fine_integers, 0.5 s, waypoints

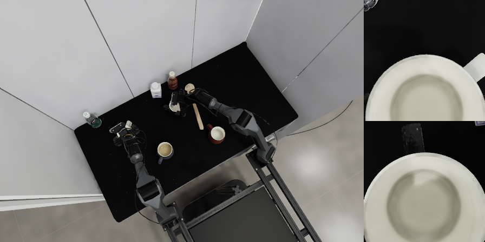R 482 -43 77, 29 37 -88, 79 -61 1, 89. L 500 288 82, 59 6 -81, 9 -100 0, 87. Camera 63 186 1414, 24 -15 -96, -52 -85 0
48197,-4292,7732,-25685,-12619,-6436,8920,50009,28846,8228,-29531,-1383,-9616,8725

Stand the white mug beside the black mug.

48436,-4176,9591,-25637,-12580,-6629,9980,50513,18877,13130,-29921,8338,-10700,6980
